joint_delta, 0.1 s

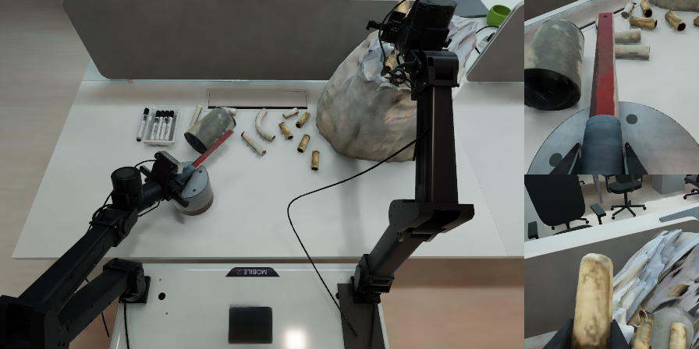R joints -1 96 122 -39 7 11, 490 -338 452, 95 -15 -27, -19 -97 -15, 22. L joints -10 49 21 2 24 16, 280 183 133, 72 -55 -42, -62 -78 -4, 26. Camera -158 -18 879, 51 -1 -86, 0 -100 1

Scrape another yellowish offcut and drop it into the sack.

R429563564495464404478 L502503495481518498474
